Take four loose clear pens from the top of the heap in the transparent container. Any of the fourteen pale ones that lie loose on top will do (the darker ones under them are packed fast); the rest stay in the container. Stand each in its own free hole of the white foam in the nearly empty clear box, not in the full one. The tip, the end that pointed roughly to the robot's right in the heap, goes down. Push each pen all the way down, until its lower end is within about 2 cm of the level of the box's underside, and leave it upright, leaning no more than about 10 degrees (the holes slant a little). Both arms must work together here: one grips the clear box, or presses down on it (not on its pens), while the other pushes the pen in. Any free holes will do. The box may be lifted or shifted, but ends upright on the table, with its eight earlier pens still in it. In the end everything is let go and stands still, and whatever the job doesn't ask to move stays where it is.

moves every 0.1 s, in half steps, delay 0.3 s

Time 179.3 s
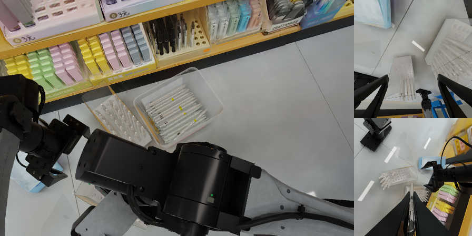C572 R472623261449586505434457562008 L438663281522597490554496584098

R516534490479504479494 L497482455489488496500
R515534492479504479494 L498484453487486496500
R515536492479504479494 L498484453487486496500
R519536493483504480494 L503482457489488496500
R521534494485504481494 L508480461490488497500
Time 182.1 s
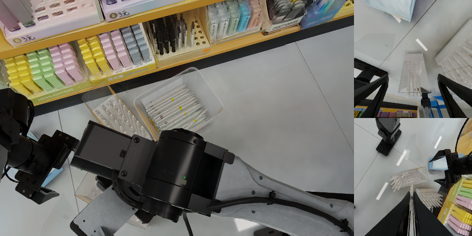C572 R473629259459591493431474568008 L435663272522596483547505588098

R496522505499500496494 L505520506491502483500
R489550507497502489494 L516532501487502473500
R485570508496502484494 L522536490484502470500
R485562508498502485494 L521524486489502476500
R481568509496502484494 L530520476489502480500
R479570508497502482494 L535518473490500484500
R481576509497502482494 L536518471490500486500
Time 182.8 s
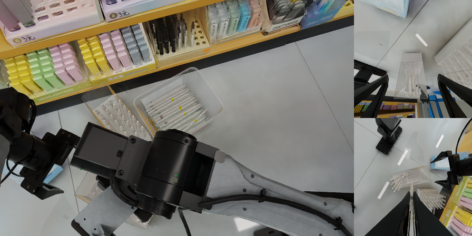C572 R473634259463592492430478568008 L437667273533592479548503588098

R485566508499502483494 L529510482495500490500
R488558507498502485494 L527504487500500494500
R488552507500502487494 L527502487
R489552507500502487494 L525500487
R491554508498502485494 L525494487
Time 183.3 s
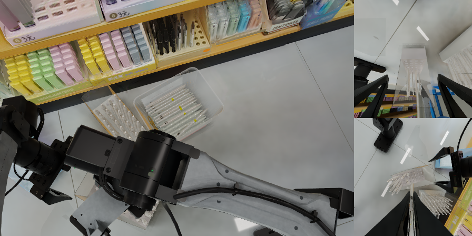C572 R471641260467594490429482568008 L441671270538589474548505587098

R491552508498502485494 L522494488
R492552506498502485494 L522496488
R492550506500502485494 L522496488
R494542505500502487494 L517496491
R496538505500502487494 L513494491
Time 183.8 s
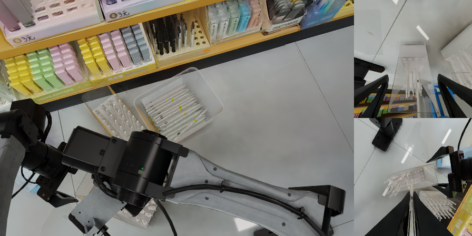C572 R469645260469595490429485569008 L444672268539589474549504587098

R499536504500502487494 L509494492
R499534504499502489494 L507494492
R499532504499502489494 L507494490
R499532504499502489494 L507494490
R499530504501502490494 L507494492
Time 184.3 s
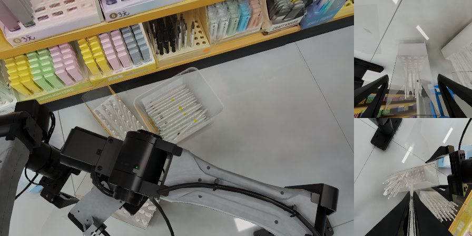C572 R469646260470595490429485569008 L445672268539589474549504587098

R501520502500502494494 L505496497
R502506501
hold
hold
hold
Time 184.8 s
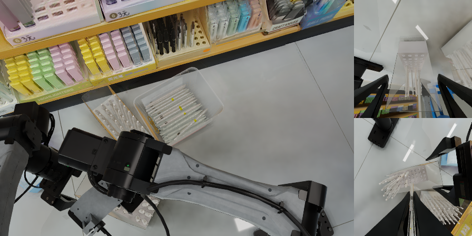C572 R468651261474596490429488569008 L446671267539589475548503588098

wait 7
R498504493501500498494 L500502500498500499475
R498510487 L500502500498500499475
R496514484499498496494 L500502500500500500486
R495516488
R493514496
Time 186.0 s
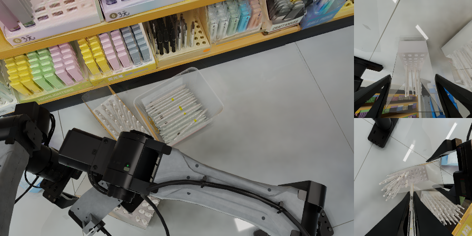C572 R468652260475596490429489569008 L446671267540588475548503588076

R492520500499500496494
R493526502
R494524500
R494520500
R496516501
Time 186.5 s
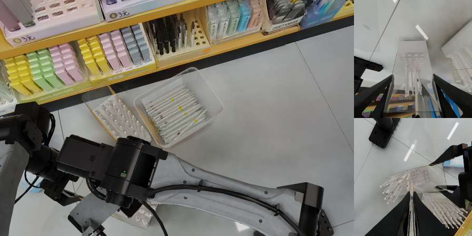C572 R468653259476596489428490569008 L446671267540588475548503588076

R496516501
R496516501
R496516501
R496514499
R498506499
hold
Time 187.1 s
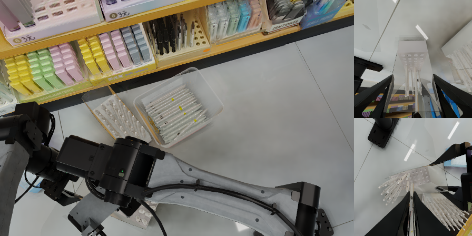C572 R468655259477597489428491569008 L446671267540588475548503588076

hold
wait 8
R498502499 L500500500500500500494
R496506499501498498494 L500500500500500500494
R494512500499500496494 L498500499500500500494
R494518500 L500500500500500500504
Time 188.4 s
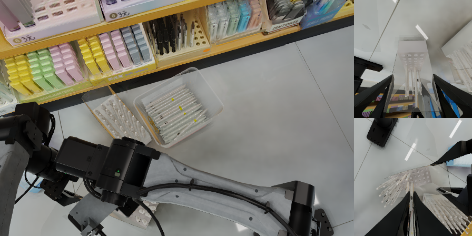C572 R467656259478597489428491569008 L446671267540588475548503588076

R495526503498500493494
R498528501499500491494
R498540501498500493494
R498546501
R498546501
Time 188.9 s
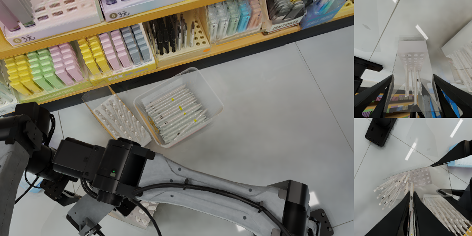C572 R466658259480597489428493569008 L446671267540588475548503588076

R498542501
R496532501
R498528501
R498524501
R500520500
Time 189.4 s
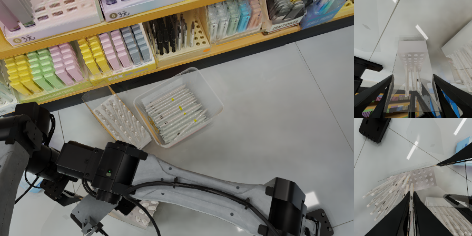C572 R466666259482598488428495569008 L446671267540588475548503588076

R500520500
R500520500
R502516499
R502514499
R502510499
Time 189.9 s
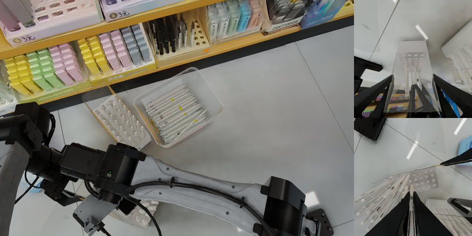C572 R466669260482598488428495569008 L446671267540588475548503588076

R502508499
R504508499
R504508499
R504508499
R502506499
R502506499
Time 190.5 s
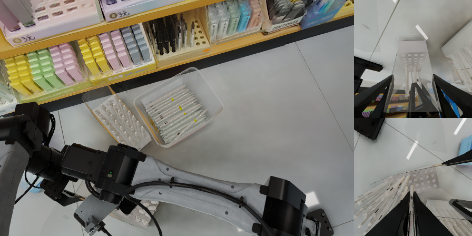C572 R466670260482598488428495569008 L446671267540588475548503588076

R502506499
R502506499
R502506499
R502506499
R502506501
R500506500
R500506500
R500506500
R500502500499500498514 L498500499500500500523
R500498500499500498507 L500500500498500499523
R498480499499500498505 L489486507504500501515
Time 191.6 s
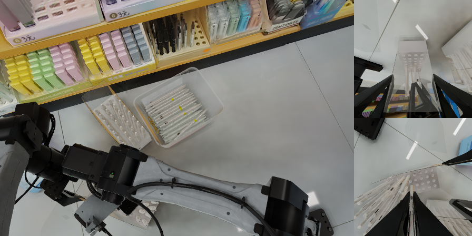C572 R466670260481598488428494569008 L446671267540588475548503588076

R498456501 L479472514510500501500
R498418499 L460450521518500501500
R502394499 L446430525527502502500
R528398498 L447434517531502501500
R546414499 L461444505531504501500
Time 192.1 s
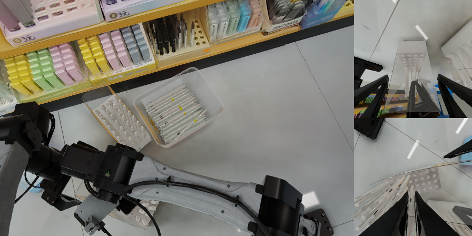C572 R465668260483598488428496569015 L445670268540589478548501588097

R559436497 L476456497529506502500
R551436499 L486466498525506501500
R544430494503498505500 L489466503520504502500
R541432490503498509500 L489464509518502501500
R540440485502498507500 L490460512518502501500
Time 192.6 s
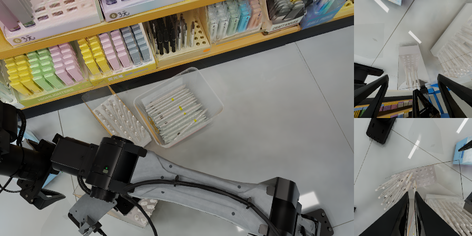C572 R469659260486598487428499569015 L438661270539592491548488587097

R538448486502498507500 L490454514519502500500
R530452490502498507500 L490450512519500500500
R530456490502498507500 L491452508517500499500
R526454491503498509500 L494454505516500501500
R526452491503498509500 L494454505516502501500
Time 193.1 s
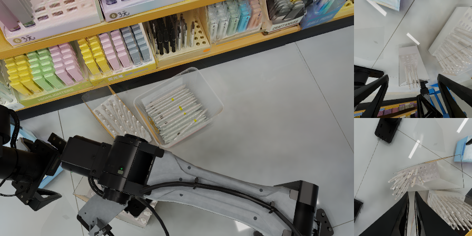C572 R474655258486598487428499569015 L437659272538592495548484586097

R519452491503500509500 L494456506515502500500
R514454494503500509500 L496462505515502500500
R510460495503498509500 L497468503513500500500
R510462495502498507500 L498474501511500499500
R510462495502498507500 L498474501511500499500
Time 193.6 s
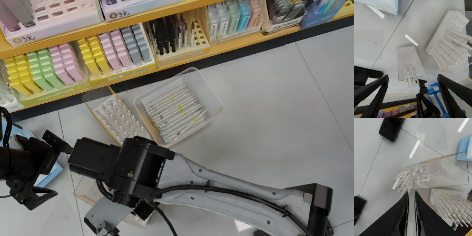C572 R477653257486598487428499569015 L436655272538593499548481585097

R509462497503500509500 L498474501509500499500
R507464496503500509500 L498476501508500500500
R505470497502498507500 L499482504506500500500
R502486499 L499492502
hold
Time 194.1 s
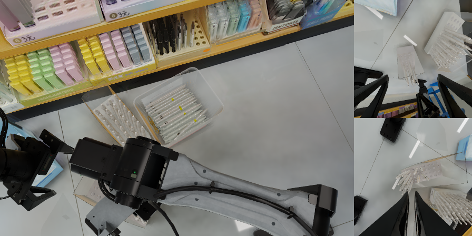C572 R478649257482598488428495569015 L436652272538593502548478585097

R498508499
R496510499
R496508501
R496508501
R496508501
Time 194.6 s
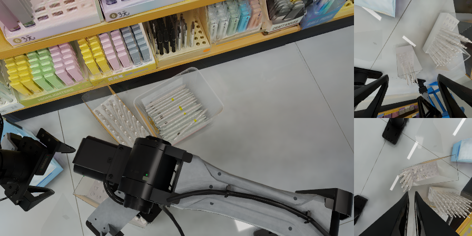C572 R479647257481598488428494569015 L436651272538592503548477585097

R496508501
R498506499
hold
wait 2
R494502498499498502500
R489504496499494502500
